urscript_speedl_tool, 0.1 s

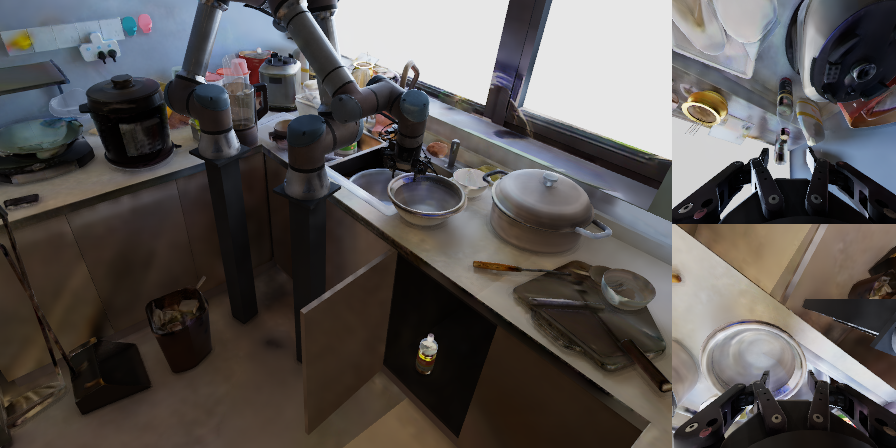R 230 722 1232, 6 93 37, -96 -5 28, 62. L -119 559 2309, 20 71 68, -96 1 27, 62. Camera 897, 1 60 80, 100 -2 0

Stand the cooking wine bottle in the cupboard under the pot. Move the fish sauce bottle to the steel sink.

speedl(in_tool([-0.255, 0.093, 0.021, 0.04, -0.08, -0.04]), a=5) # right
rq_move(74) # right
speedl(in_tool([0.006, 0.000, 0.004, 0.00, 0.04, -0.01]), a=5) # left
rq_move(74) # left
